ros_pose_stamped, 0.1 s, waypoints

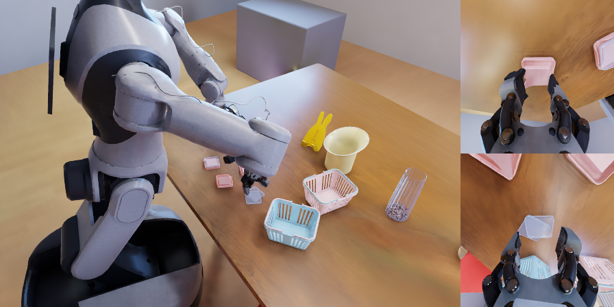R 332 -155 35, 0 0 -100, 95 32 0, 68. L 301 180 38, 0 0 -100, -70 -71 0, 38. Camera -40 -909 918, 26 71 -65, 94 -35 0
right_pose: {position: {x: 0.3322, y: -0.1553, z: 0.0355}, orientation: {x: 0.583, y: 0.812, z: 0.002, w: 0.001}}
right_gripper: {position: 0.0678}
left_pose: {position: {x: 0.3005, y: 0.1800, z: 0.0382}, orientation: {x: -0.926, y: 0.379, z: 0.001, w: 0.001}}
left_gripper: {position: 0.0378}

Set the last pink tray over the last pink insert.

right_pose: {position: {x: 0.3352, y: -0.1583, z: 0.0334}, orientation: {x: 0.583, y: 0.813, z: 0.002, w: 0.001}}
left_pose: {position: {x: 0.2967, y: 0.1812, z: 0.0366}, orientation: {x: -0.928, y: 0.373, z: 0.002, w: 0.000}}
left_gripper: {position: 0.0274}
